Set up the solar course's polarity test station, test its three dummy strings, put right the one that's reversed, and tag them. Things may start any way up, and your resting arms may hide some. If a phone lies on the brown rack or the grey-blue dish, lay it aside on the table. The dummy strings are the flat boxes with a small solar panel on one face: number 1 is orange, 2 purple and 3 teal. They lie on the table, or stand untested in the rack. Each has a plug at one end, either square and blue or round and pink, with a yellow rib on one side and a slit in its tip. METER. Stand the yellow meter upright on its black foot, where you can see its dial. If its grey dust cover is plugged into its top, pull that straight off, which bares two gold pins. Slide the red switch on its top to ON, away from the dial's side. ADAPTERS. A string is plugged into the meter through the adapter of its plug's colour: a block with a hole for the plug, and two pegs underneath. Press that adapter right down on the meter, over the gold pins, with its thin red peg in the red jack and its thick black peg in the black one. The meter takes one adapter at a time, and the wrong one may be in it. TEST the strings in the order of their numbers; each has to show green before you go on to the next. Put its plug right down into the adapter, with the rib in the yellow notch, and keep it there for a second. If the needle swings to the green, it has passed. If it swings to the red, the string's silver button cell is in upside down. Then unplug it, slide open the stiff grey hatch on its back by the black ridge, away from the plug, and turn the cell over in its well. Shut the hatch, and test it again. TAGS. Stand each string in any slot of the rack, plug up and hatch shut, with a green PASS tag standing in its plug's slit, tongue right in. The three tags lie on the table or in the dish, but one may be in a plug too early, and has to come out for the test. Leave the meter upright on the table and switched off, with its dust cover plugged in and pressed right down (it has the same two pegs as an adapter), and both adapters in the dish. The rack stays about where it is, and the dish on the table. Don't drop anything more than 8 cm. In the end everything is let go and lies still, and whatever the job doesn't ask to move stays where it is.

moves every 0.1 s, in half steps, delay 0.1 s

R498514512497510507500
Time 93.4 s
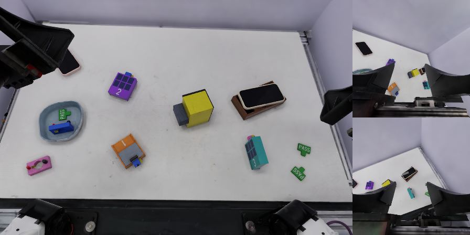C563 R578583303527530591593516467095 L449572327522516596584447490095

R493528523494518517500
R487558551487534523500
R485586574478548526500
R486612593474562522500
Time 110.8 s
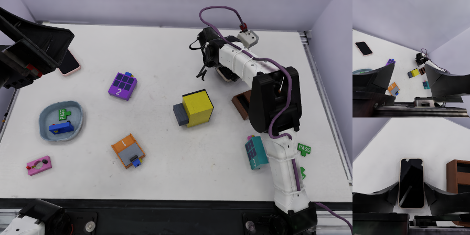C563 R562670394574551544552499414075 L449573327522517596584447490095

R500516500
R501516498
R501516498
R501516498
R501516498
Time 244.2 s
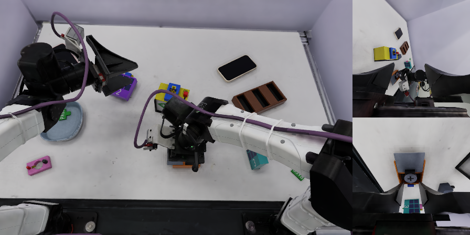C563 R517667301484599500501500600048 L476620345582521553535408483095

R496496494
R496498494
R498498495
hold
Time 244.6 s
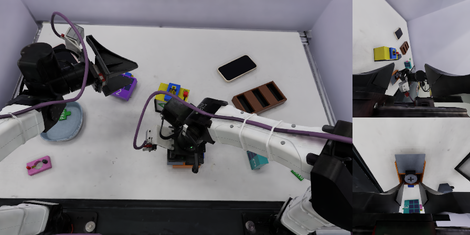C563 R516667301483599501500499600048 L476620345582521553535408483095

hold
R495506502
R492516505500500504500
R490524505
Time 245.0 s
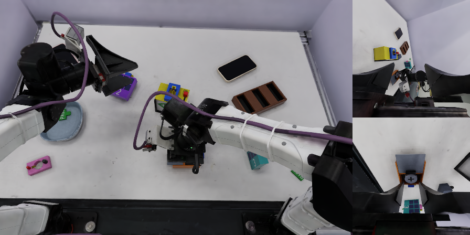C563 R516667301483598501500499600048 L476620345582521553535408483095

R492534504
R496534499498500499500
R499536497497500497500
R500530496495500496500
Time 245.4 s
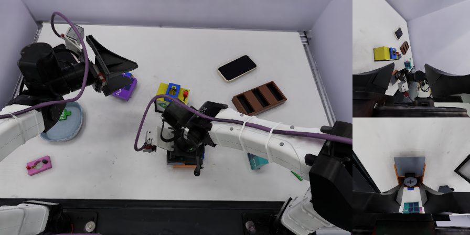C563 R515669301481598503500497600048 L476620345582521553535408483095

R501528496495500496500
R501524496495500496500
R501522496495500496500
R501520496495500496500
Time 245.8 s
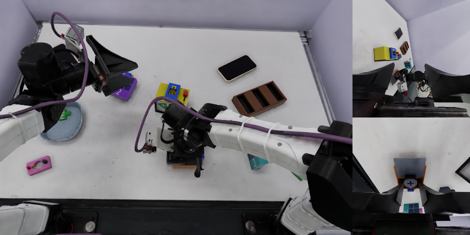C563 R515670301480598503500497600048 L476620345582521553535408483095

R503520497493500495500
R501518496495500496500
R501510498
hold
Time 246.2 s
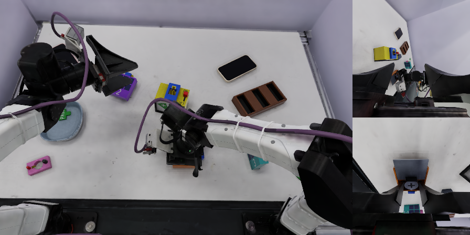C563 R516673301482598501500499600048 L476620345582521553535408483095

hold
R499498502500500500460
R499498502500500500460
R499498502500500500462
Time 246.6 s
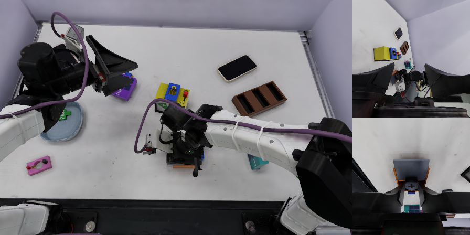C563 R516673301482598500500500600039 L476620345582521553535408483095

R499498502500500500462
R499498502500500500462
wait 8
R507482494497500497490
R513466488496500494490
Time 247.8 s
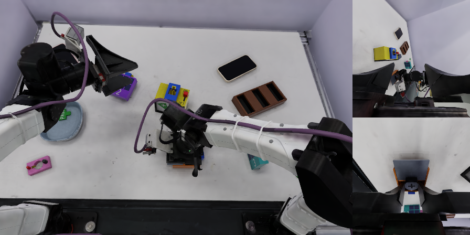C563 R516673301483598500500500600039 L476620345582521553535408483095

R509446488495504496490
R505432487496508500490
R492414488493528514490
R480398486491546529490
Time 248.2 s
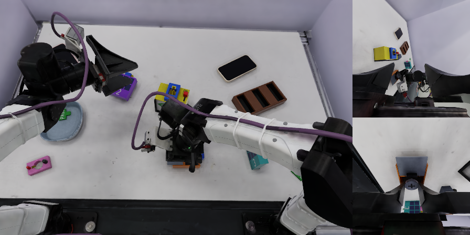C563 R515667300484599498501502600039 L476620345582521553535408483095

R460390500488568549490
R443388515486582565490
R437394532479588573490 L501504496501502503500
R428398544476588581490 L502506494503504503500
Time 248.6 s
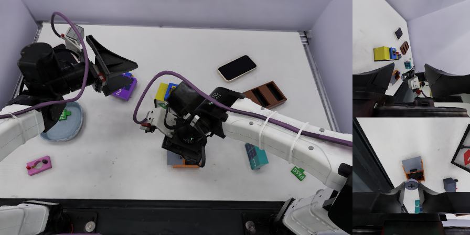C563 R510654300465594500528510595039 L476620345582521553535408483095

R426396549468582584490 L504512491510512512500
R429396552463578587490 L505516487519522522500
R435386559456570588490 L506512483534536534486
R439376565455564592490 L506502483547546541486
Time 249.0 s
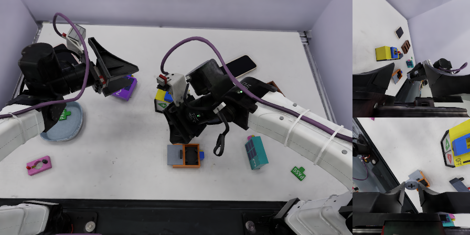C563 R500640308436576510556538574039 L477621344583523551539411478093

R449360573451554597490 L507484486563556543475
R459350576451544601490 L508480484574562543485
R473342577449532601490 L509476482578566538482
R486342578449522601490 L510476480581568535492
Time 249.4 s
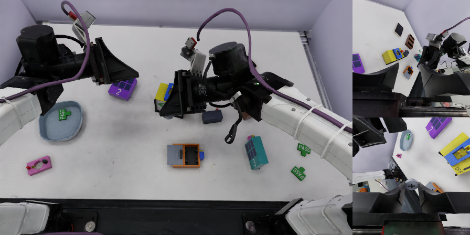C563 R494624320414548518551575541039 L478619343588527538545431444066

R500368575451508591490 L514468480582566526484
R509398572451500580490 L520460480582566520489
R515436561458494561490 L529456479579562512493
R515456551467492548490 L537452482576558507500
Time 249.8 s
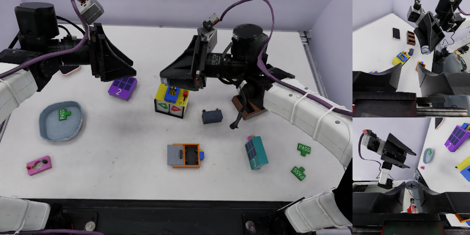C563 R494608335403516519519597513039 L478613344593528524533467411049

R512472537481492533490 L548458480561548503500
R510480531492494522490 L555462478545540500500
R507476520501498513490 L555476480529530498500
R508468514509500510490 L549486482518522498500
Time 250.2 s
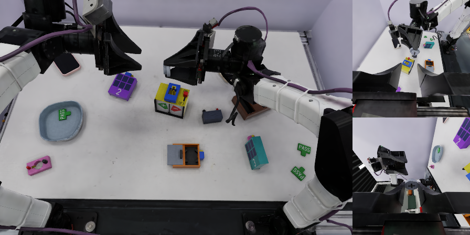C563 R495609342401505515505600495039 L484607345596525513514498401049

R508466507514502509490 L533494485508516496500
R509470505514502507490 L521492489505510498500
R509476505512502507490 L512488492503508497500
R509478505511504504490 L509488493503506497500
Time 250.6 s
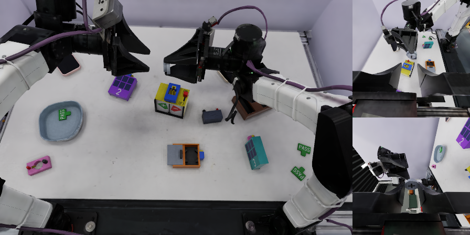C563 R495607343401503514503600495039 L488607343596525509509503400049

R506480507511504504490 L510488491501506496500
R505486504507502503490 L510490491501506496500
R502488501506502502490 L510490491501506498500
R502490501 L507492492
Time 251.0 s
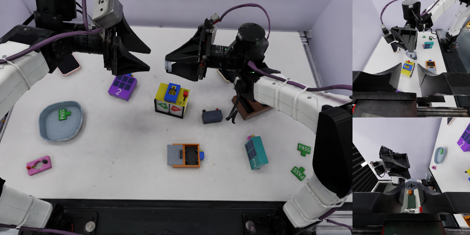C563 R496606343401501515501600499039 L489607343597524508508504400049

R500494500 L504494495
R500494500
R500494500 L499506497
R500494500 L499508497
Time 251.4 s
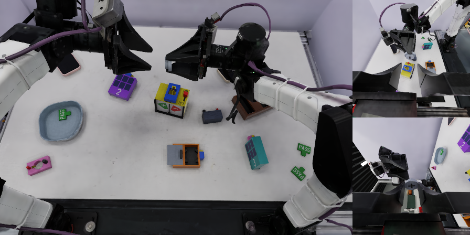C563 R496606343401501515501600500039 L490605343597523507506505400049

R501496498 L498506499
R501496498 L498504499
R501496498
R501496498
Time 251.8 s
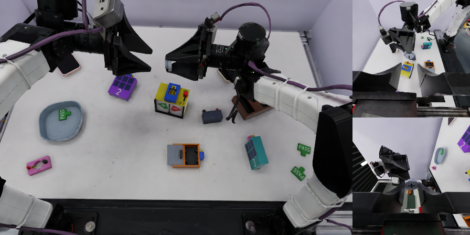C563 R496605343401501515501600500039 L490606342597524506506503400049

hold
hold
hold
R499504502
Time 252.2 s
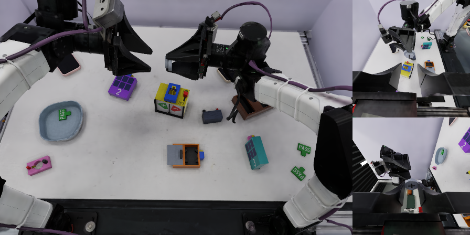C563 R496604343401500515501600501039 L490606342597524506506504400049

R499504502
R499504502 L508496507505498498500
L517494511508498496500
L530498511510498495500
L538508506508498496500
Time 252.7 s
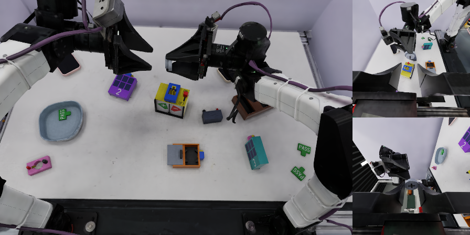C563 R496605343401501515501600500039 L491604343597522506505506400049

L536520501
L528524500500498500500
L516516504
L506512507
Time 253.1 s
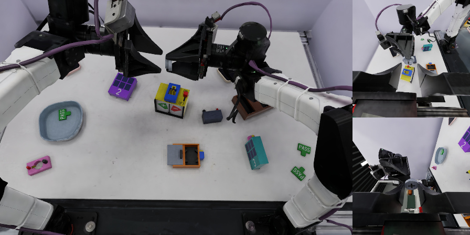C563 R496605343401501515501600500039 L496606342598521504503509400049

L504512508497494501500
L502514507497494501500
L502514507497494501500
L502516505497494501500
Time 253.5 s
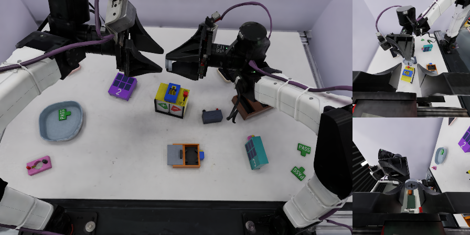C563 R496605343401501515501600500039 L496605342598520505503509400049

L502514505
L501506503
hold
hold
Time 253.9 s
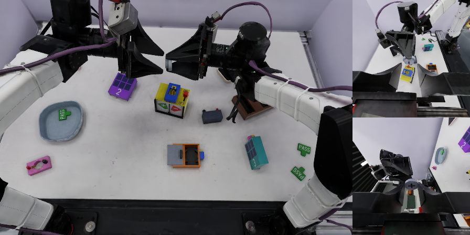C563 R496605343401501515501600500039 L496607342598521507505508400049

hold
hold
L506498500
L512498502
L520500503
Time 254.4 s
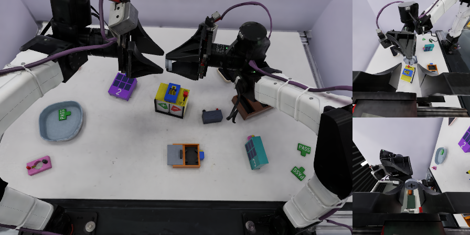C563 R496605343401501515501600500039 L497607343598521507505508400049

L523500502
L522502504
L520504503
L511504504
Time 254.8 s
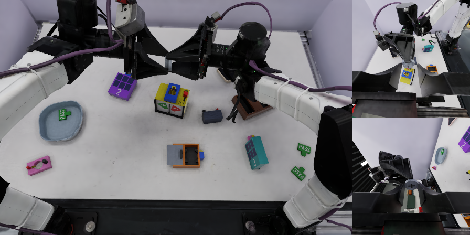C563 R496605343401501515501600500039 L500607342598521506505508400049

L506504507
L502506507
L500506506
L500506504
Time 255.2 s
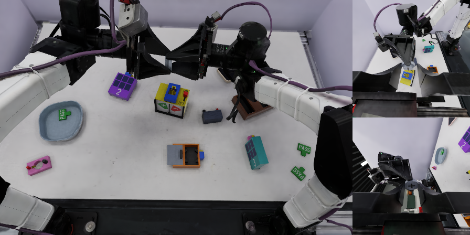C563 R496605343401501515501600500039 L501607342598521507505509400049

L500506504
L500506504
L501504503
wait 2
L500498500500500500460
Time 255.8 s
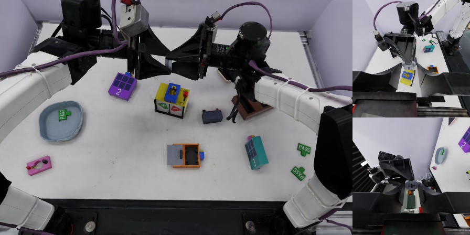C563 R496605343401501515501600500039 L501608343598521507505508400049

L500498500500500500460
L500498500500500500462
L500498500500500500462
L500498500500500500462
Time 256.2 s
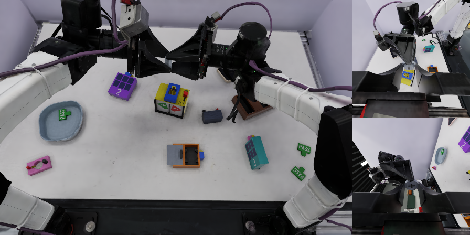C563 R496605343401501515501600500039 L501608343598521507505508400039

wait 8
R500500500500500500514
R500500500500500500510
R500500500500500500510
hold
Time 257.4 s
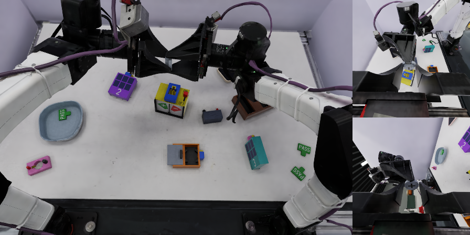C563 R496605343401501515501600500049 L501608343598521507505508400039

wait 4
R501502498
R500500496500498500500
R516502491502496501500
R533502487
R553502484
R570504479503496499500
R587512466507502494500 L497504501499498502490
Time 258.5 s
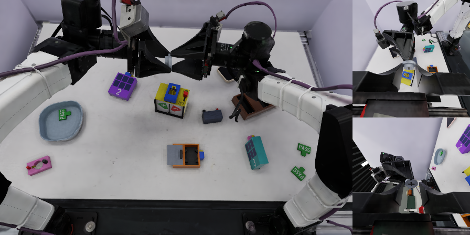C563 R501606345401501517501600500049 L501608343597521507505508400039

R600512456510506491500 L496508500496496505490
R629524441520528475500 L498534489483490517490
R649538434527546463500 L498554476474486529490
R659548417530558443500 L506584445466482551490
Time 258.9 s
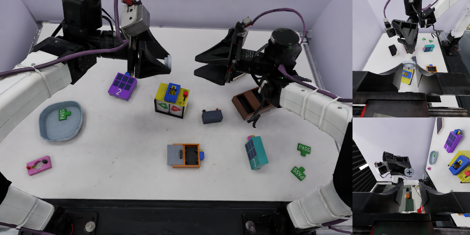C563 R517608342404505527506600503049 L501610342596525508508503400039

R659554412532564431500 L509604418458480572490
R649560411527560416500 L513612398464484591490
R645576409515556408500 L510614388471490605490
R642582412502550398500 L507618396484498611490
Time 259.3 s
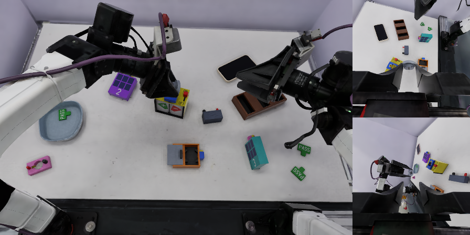C563 R541606331424520562538591517049 L506623330584554506515489402039

R643582410494546391500 L503630407493504617490
R640560411487536386500 L506638417504512615490
R640544411484530383500 L511634425514518610490
R630532416476522388500 L518628436519522591490
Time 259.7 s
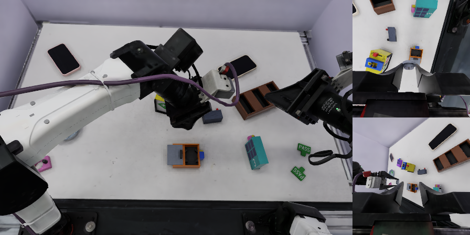C563 R560612321460546579579561505049 L514639314547588499513493401039

R622530420469516394500 L523622449521524574490
R601524431468510413500 L513608471516516549490
R579520442470504427500 L509590486511510528490
R550514459476498450500 L491566501507504515490
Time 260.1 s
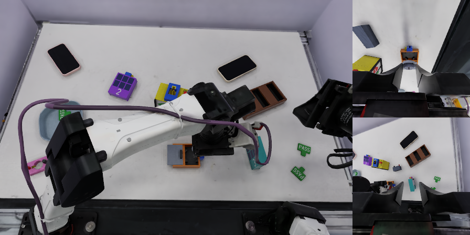C563 R576613312494564577598519491049 L520659303514599502498502400039

R527508474483494466500 L486550503503500510490
R516506485488496481500 L485540501502500507490
R506508489492496488500 L485530501
R502506490495496492500 L487524500
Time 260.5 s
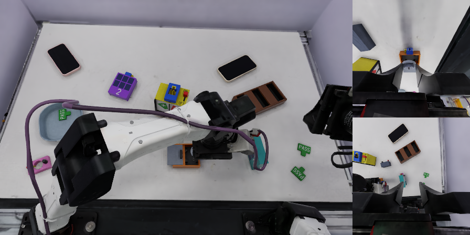C563 R581614309505569572600503491049 L520664303510599504498504400039

R499504491498496495500 L489520500
R498502493498496495500 L489518500
R498502493 L487518500
R498504495 L488516498
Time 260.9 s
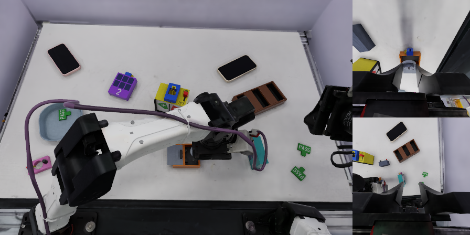C563 R581614309506570571600500491049 L519665304510599504498504400039

R497502497 L493510497
hold
hold
hold
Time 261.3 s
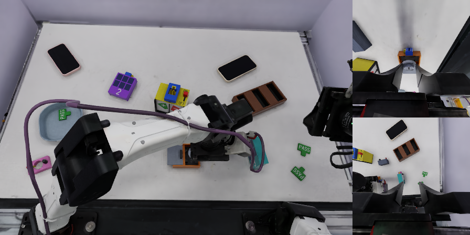C563 R581615308506571571600499492049 L518667303508600504498504400039

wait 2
L500504500
L502510501499498502490
L502514501
L502518501
L502520501
L500520500
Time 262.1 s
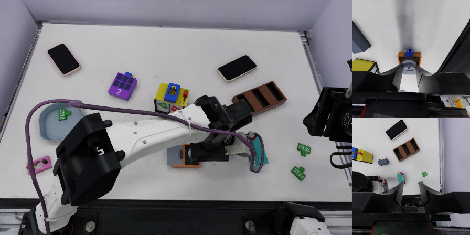C563 R581615308506571570600499492049 L518668303508600504498504400039

L498520499
L496520499
L498514499
L500506500
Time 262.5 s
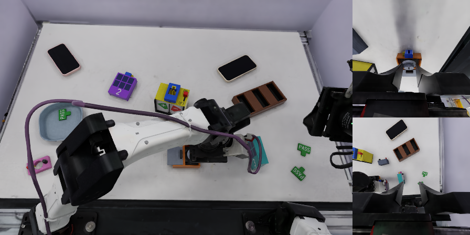C563 R581615308506571570600499492049 L517671303507600503498503400039

hold
hold
hold
hold
